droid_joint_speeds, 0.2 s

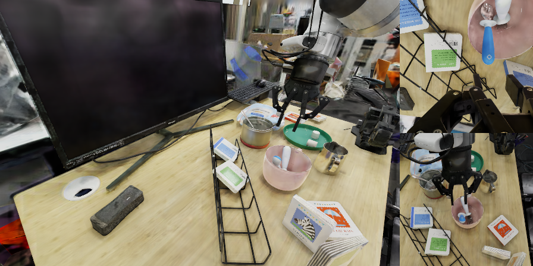R joints -16 1 10 -131 30 124 -125, 500 33 195, -4 42 -91, -98 -18 -3, 36. Camera 372 522 439, 57 -63 -53, -73 -68 3

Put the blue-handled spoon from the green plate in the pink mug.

[0.00, 0.08, -0.02, 0.01, 0.02, 0.02, -0.04, 0.58]
